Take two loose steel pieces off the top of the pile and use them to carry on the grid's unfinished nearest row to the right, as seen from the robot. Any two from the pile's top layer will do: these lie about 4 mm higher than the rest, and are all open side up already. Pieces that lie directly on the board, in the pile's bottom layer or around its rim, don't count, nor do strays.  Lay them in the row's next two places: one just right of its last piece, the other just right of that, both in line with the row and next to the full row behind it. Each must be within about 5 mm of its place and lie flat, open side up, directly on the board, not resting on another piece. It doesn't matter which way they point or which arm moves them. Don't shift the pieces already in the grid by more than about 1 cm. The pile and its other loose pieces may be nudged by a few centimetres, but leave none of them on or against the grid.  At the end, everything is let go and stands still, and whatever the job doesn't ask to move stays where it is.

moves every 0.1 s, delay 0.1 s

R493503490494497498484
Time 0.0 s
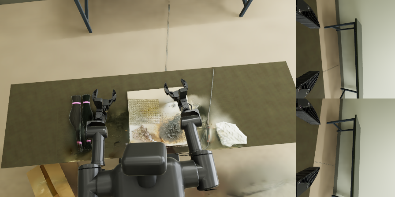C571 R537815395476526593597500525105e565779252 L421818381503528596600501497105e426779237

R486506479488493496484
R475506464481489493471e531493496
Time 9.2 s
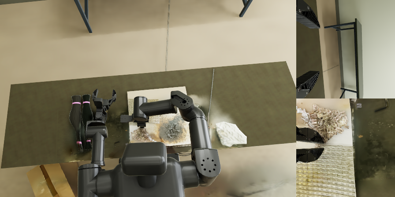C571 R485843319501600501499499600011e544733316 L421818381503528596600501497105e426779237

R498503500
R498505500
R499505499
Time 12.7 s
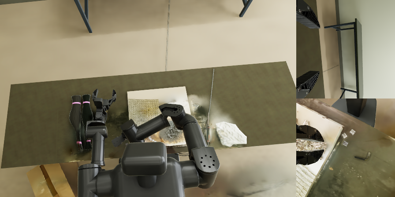C571 R470843298500600500445500584020e536745308 L421818381503528596600501497105e426779237

R500503500
R500502499
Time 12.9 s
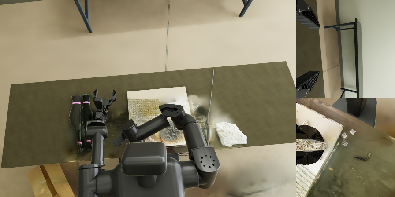C571 R470844298500600500445500584020e536745308 L421818381503528596600501497105e426779237

hold
hold
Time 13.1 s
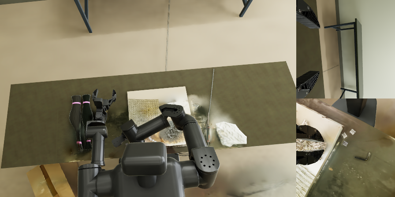C571 R470844298500600500445500584020e536746308 L421818381503528596600501497105e426779237

hold
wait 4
R500501501500500500488
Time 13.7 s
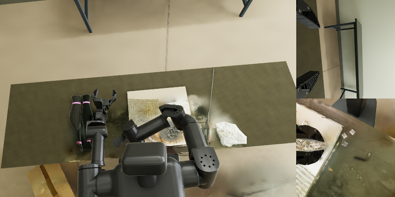C571 R470844297500600500445500584020e536746307 L421818381503528596600501497105e426779237

R500501500500500500488
R500500500500500500491
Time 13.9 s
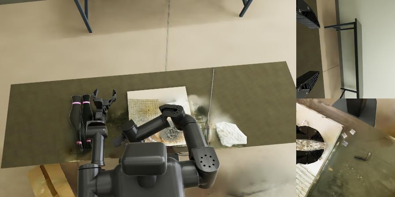C571 R470844298500600500445500584013e536746307 L421818381503528596600501497105e426779237

hold
hold
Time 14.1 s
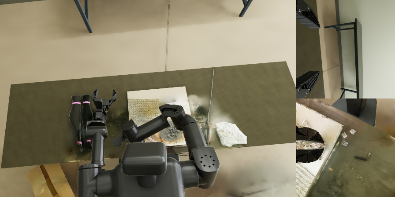C571 R470844298500600500445500584013e536746307 L421818381503528596600501497105e426779237

hold
R500496500500500500505
R500493500
R504489506500504500500
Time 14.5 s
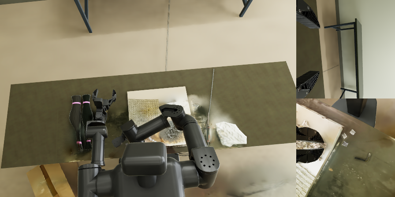C571 R470843297501600500445500584013e537746308 L421818381503528596600501497105e426779237

R508487511500508500500
R514488521501514501500
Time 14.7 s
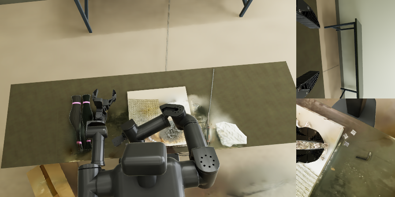C571 R473840300501600500450500587013e539746308 L421818381503528596600501497105e426779237

R518491526500519501500
R524496530500522500500
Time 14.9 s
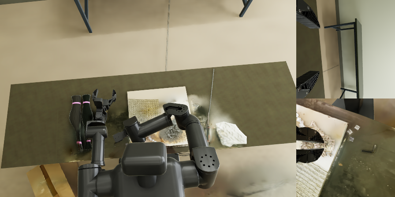C571 R477838305501600501462500592013e543747308 L421818381503528596600501497105e426779237

R524499532500524500500
R522503529500521500500
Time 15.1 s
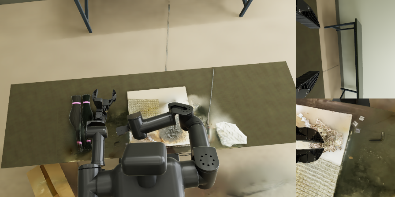C571 R482839309501600500477501597013e547747308 L421818381503528596600501497105e426779237

R517502532501518501500
R513506519500513501500
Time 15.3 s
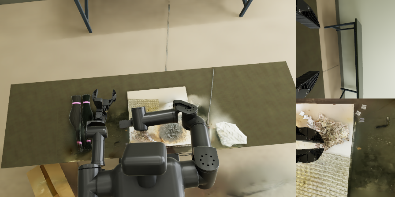C571 R486839316501600501490499599013e550747308 L421818381503528596600501497105e426779237

R510510511500509500500
R504510504499505500500e500497502
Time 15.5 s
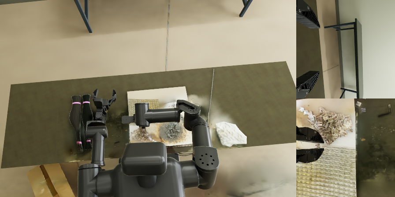C571 R488841319501600501496499600013e552748308 L421818381503528596600501497105e426779237

R501508502e498492505
R502502506
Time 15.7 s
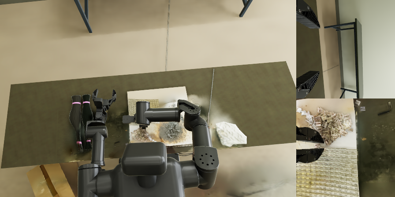C571 R488843318500600500499500600013e552748308 L421818381503528596600501497105e426779237

R500500502
hold
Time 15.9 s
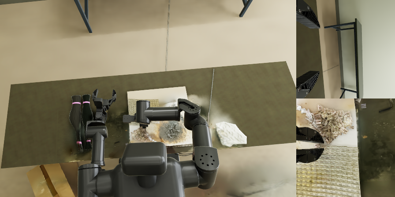C571 R488843319501600500499500600013e551747309 L421818381503528596600501497105e426779237

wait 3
R500502501
R500504501
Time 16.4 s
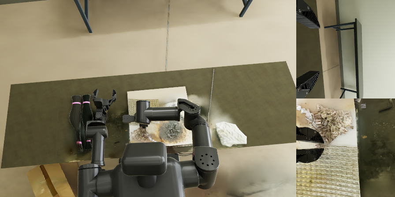C571 R488843319501600500499500600013e551747309 L421818381503528596600501497105e426779237

R500504501
R500503500
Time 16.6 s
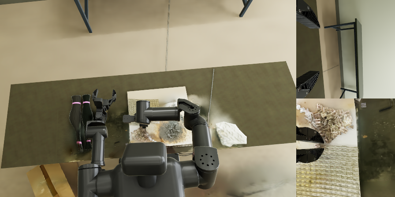C571 R488844319501600500499500600013e551747309 L421818381503528596600501497105e426779237

R499501502e497490507
R499500503e495486509
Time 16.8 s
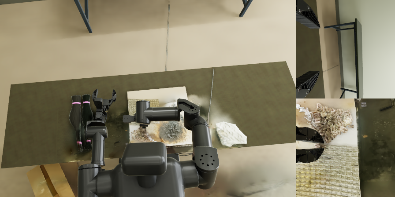C571 R488845318500600499499501600013e551746309 L421818381503528596600501497105e426779237

R501499508
R501500504
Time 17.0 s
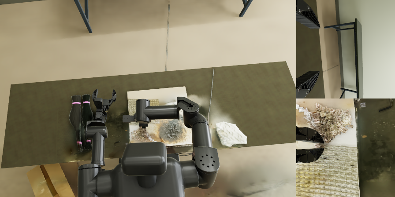C571 R488844320501600500499500600013e550744311 L421818381503528596600501497105e426779237

hold
hold
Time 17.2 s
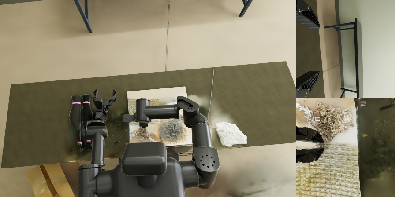C571 R488844320501600500499500600013e550743311 L421818381503528596600501497105e426779237

hold
R499499500500500500514
hold
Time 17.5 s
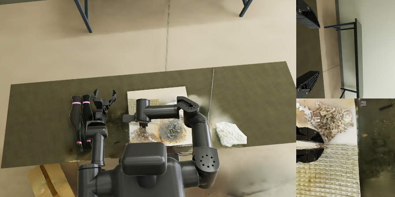C571 R488844320501600500498500600015e550743311 L421818381503528596600501497105e426779237

R500500500500500500496
R500500500500500500492
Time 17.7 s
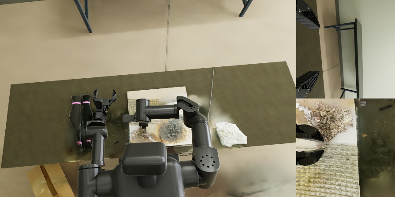C571 R488844320501600500498500600022e550743311 L421818381503528596600501497105e426779237

R500500500500500500493
hold
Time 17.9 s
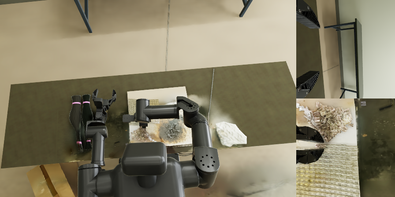C571 R488844320501600500498500600015e550743311 L421818381503528596600501497105e426779237

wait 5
R500494500500500500508
R500488500500500500508
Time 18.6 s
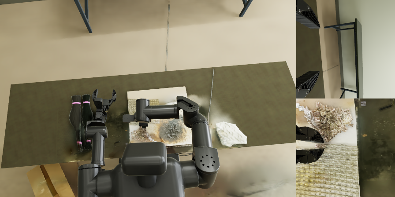C571 R488844319501600500498500600017e550743311 L421818381503528596600501497105e426779237

R499478501501500500521e501483510
R499472501501500500517e501478512
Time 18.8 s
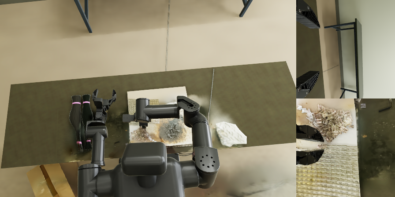C571 R488840318501600499499501600026e550741312 L421818381503528596600501497105e426779237

R500471507502499500525
R500472504501499500518
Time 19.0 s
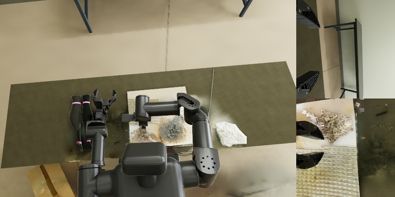C571 R488834319501600500498500600039e551737314 L421818381503528596600501497105e426779237

R499479502500500501520
R497486502500500501512e500484507
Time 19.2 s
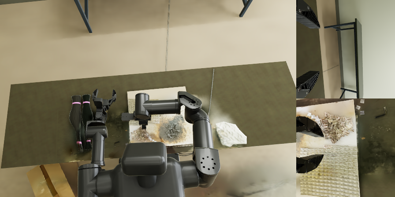C571 R488829320501600500498500600052e551735315 L421818381503528596600501497105e426779237

R500494501500500500507e499487506
R501498505
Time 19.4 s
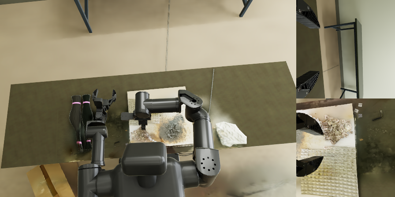C571 R487827320501600500498500600058e551733316 L421818381503528596600501497105e426779237

hold
hold
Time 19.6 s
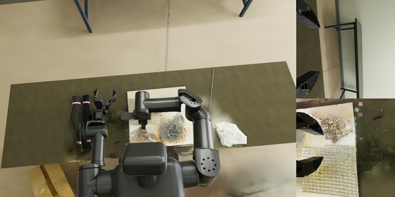C571 R488828320501600500498500600058e551732316 L421818381503528596600501497105e426779237

hold
hold
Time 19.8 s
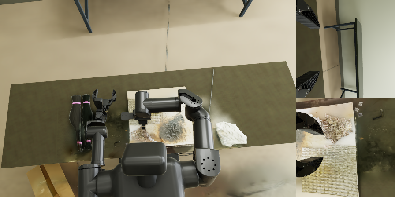C571 R488828320501600500498500600058e551732316 L421818381503528596600501497105e426779237

hold
hold
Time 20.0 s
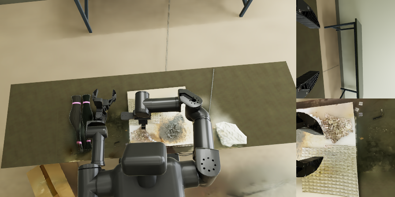C571 R488828320501600500498500600058e551732316 L421818381503528596600501497105e426779237

hold
hold
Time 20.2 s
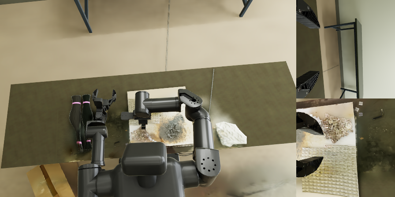C571 R488828320501600500498500600058e551732316 L421818381503528596600501497105e426779237

hold
hold
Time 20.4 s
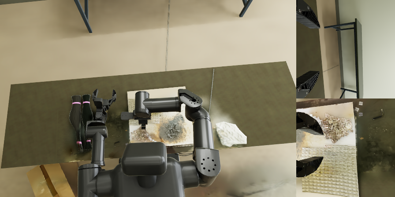C571 R488828320501600500498500600058e551732316 L421818381503528596600501497105e426779237

hold
hold
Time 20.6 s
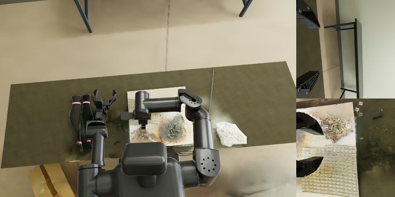C571 R488828320501600500498500600058e551732316 L421818381503528596600501497105e426779237

done
